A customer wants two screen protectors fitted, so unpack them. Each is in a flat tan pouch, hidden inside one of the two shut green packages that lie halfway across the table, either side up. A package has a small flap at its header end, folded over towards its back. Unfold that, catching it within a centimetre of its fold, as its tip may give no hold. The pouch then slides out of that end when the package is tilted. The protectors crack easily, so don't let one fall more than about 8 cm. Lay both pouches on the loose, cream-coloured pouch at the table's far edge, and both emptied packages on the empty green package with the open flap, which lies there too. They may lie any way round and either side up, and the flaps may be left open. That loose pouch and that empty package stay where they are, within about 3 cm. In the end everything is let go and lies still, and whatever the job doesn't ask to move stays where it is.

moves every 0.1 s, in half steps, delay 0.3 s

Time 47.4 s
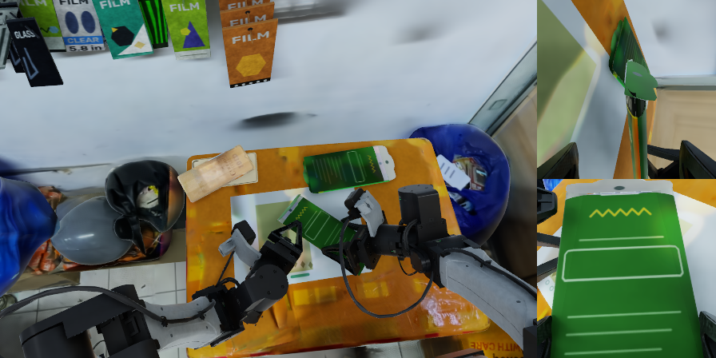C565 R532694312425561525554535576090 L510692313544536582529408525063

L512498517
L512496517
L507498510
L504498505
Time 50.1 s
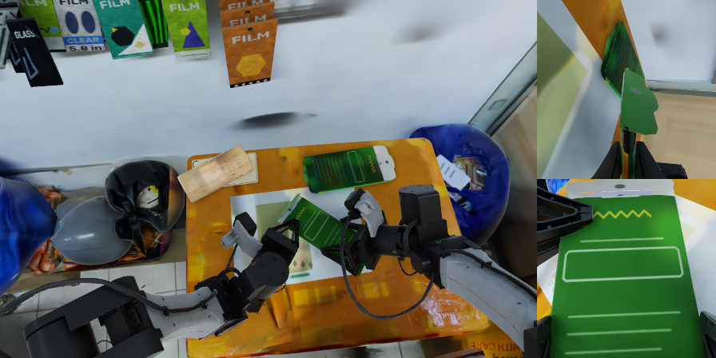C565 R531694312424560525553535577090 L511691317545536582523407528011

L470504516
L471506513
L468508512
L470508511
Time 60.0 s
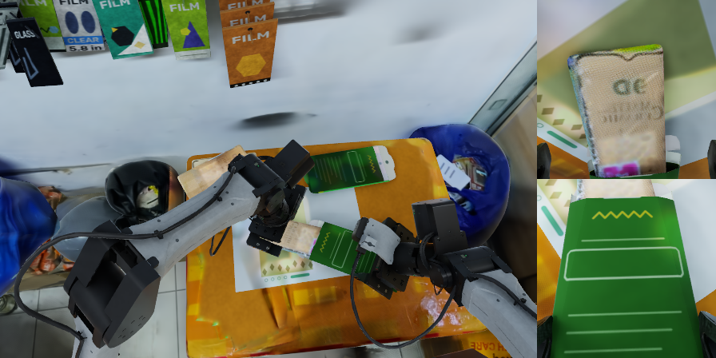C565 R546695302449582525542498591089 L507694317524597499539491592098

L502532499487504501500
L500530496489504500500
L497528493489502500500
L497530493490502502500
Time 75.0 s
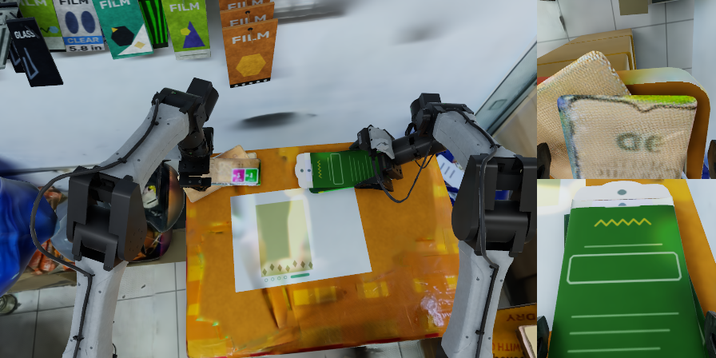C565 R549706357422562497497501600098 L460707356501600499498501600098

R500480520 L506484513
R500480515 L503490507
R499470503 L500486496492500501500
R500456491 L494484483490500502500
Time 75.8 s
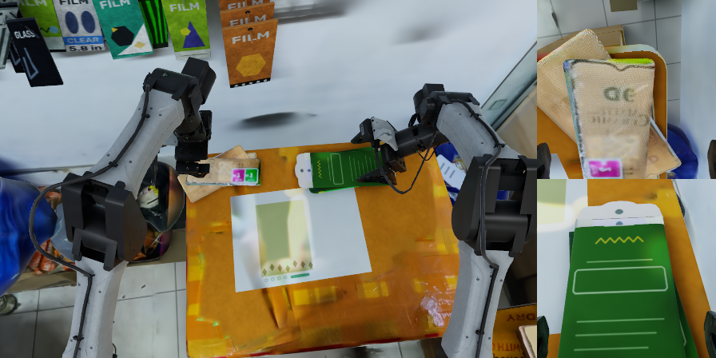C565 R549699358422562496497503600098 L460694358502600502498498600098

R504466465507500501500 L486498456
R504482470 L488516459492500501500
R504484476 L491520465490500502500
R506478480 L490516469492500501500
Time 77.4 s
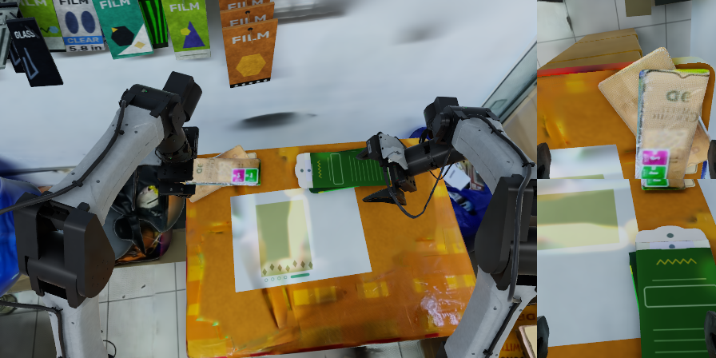C565 R548689342422562496496502600098 L456687343501600501498499600098

hold
hold
hold
hold
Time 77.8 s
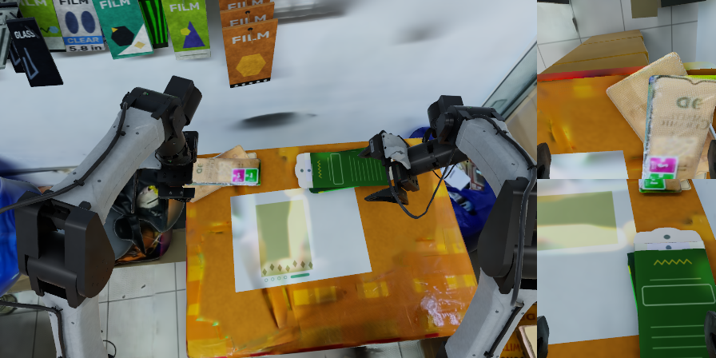C565 R549688342422562497497500600098 L455689341501600499498501600098

hold
hold
hold
hold
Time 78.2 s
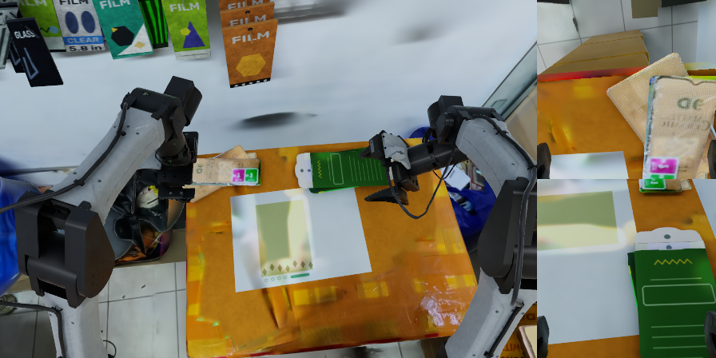C565 R549688342422562497497501600098 L455689341501600499498501600098

hold
hold
hold
hold
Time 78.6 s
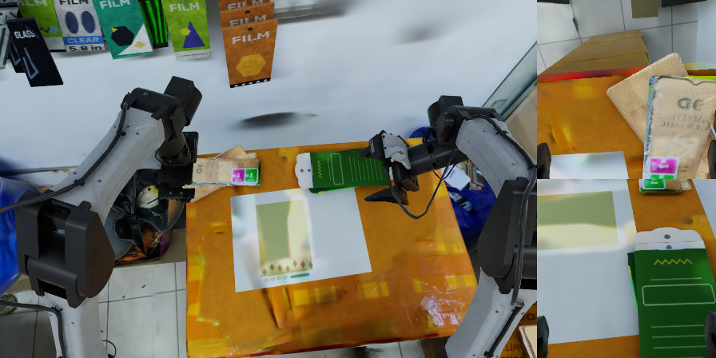C565 R549688342422562497497500600098 L455689341501600499498501600098

hold
hold
hold
hold
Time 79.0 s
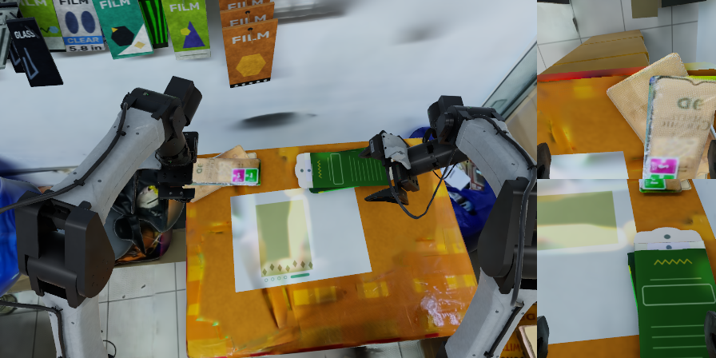C565 R549688342422562497497500600098 L455689341501600499498501600098

done
